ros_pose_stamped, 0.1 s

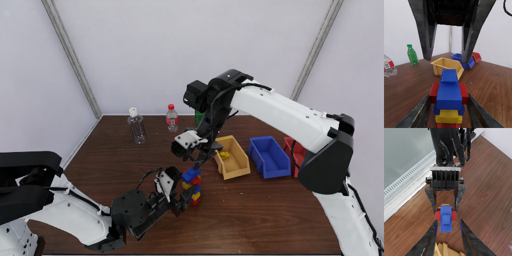R 216 9 201, -33 42 -84, 72 69 7, 41. L 203 18 130, 70 -71 -4, -71 -70 0, 57. Camera -80 6 575, 77 0 -63, 0 -100 0
right_pose: {position: {x: 0.2165, y: 0.0085, z: 0.2013}, orientation: {x: -0.366, y: -0.888, z: -0.139, w: 0.242}}
right_gripper: {position: 0.0406}
left_pose: {position: {x: 0.2030, y: 0.0177, z: 0.1298}, orientation: {x: 0.665, y: -0.277, z: 0.639, w: 0.269}}
left_gripper: {position: 0.0573}

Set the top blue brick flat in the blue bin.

right_pose: {position: {x: 0.2139, y: 0.0062, z: 0.1783}, orientation: {x: -0.375, y: -0.885, z: -0.111, w: 0.253}}
right_gripper: {position: 0.0400}
left_pose: {position: {x: 0.2032, y: 0.0180, z: 0.1299}, orientation: {x: 0.665, y: -0.277, z: 0.639, w: 0.269}}
left_gripper: {position: 0.0171}
